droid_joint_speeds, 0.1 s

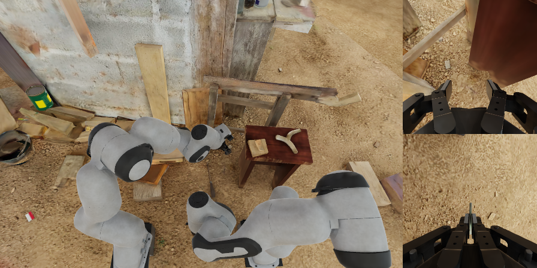R joints 67 -25 27 -171 43 138 94, -35 -15 318, -27 -2 -96, -95 -13 27, 3. L joints -18 19 -27 -134 11 181 -38, 419 -165 347, 27 -45 -85, -86 -50 -1, 52. Camera -160 -1 1376, 54 -3 -84, -3 -100 1

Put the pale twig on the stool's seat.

[-0.58, -1.22, -0.50, 0.03, -0.71, -1.05, -0.59, 1.00, -0.49, 0.82, 0.52, 0.49, -0.28, 0.54, -0.01, 0.38]
